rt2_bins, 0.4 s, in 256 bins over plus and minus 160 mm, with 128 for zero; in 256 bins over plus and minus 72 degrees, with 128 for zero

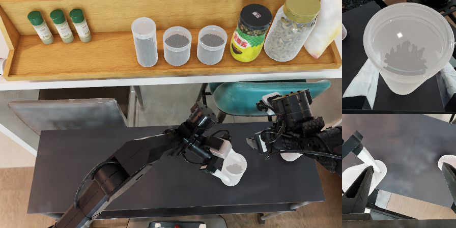R 295 -221 79, 43 17 -89, 36 -93 0, 89. L 234 -155 -30, -46 -82 -35, -86 50 -4, 61. Camera 6 15 776, 45 1 -89, 2 -100 -1

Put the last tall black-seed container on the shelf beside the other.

0 128 128 128 128 128 128 33 191 173 156 137 133 154 205
